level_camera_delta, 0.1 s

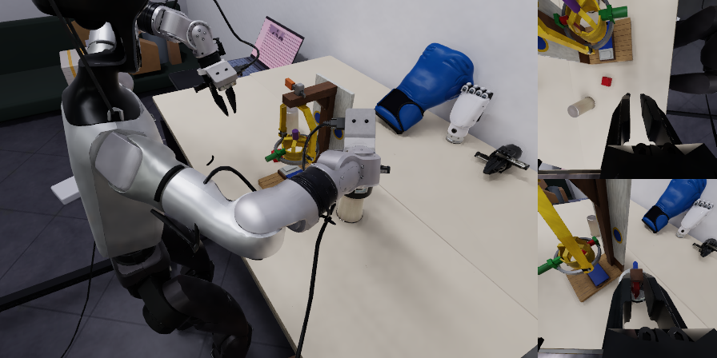R 168 403 538, 19 48 86, 98 -9 -16, 16. L -94 399 714, 32 93 -18, -86 21 -47, 14. Camera 585, 0 65 76, 100 1 0

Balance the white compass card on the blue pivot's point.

R514501506499505510484 L500500500500500500499
